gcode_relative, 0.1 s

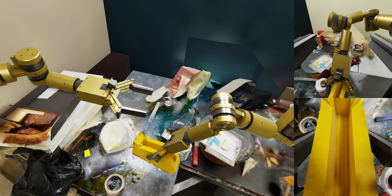R 397 11 190, 25 54 -80, 88 -47 -5, 78. L 364 26 512, -17 -98 -12, -99 17 0, 89. Camera -28 28 879, 75 2 -66, 3 -100 0

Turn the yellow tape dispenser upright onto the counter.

T1 G91 G1 X-11.3 Y6.3 Z-30.2 A-0.2 B-0.5 C0.3 S60.3
T2 G91 G1 X0.0 Y0.0 Z0.0 A0.0 B0.0 C0.0 S90.8
